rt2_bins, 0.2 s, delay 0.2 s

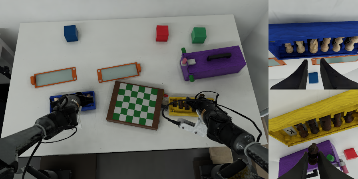R 256 -252 77, 62 -8 -78, 36 91 19, 15. L 292 217 57, 56 13 -82, -11 99 8, 20. Camera 0 -1 853, 37 -1 -93, -3 -100 0

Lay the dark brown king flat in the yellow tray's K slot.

0 127 125 125 113 135 137 255 128 128 128 128 128 128 200
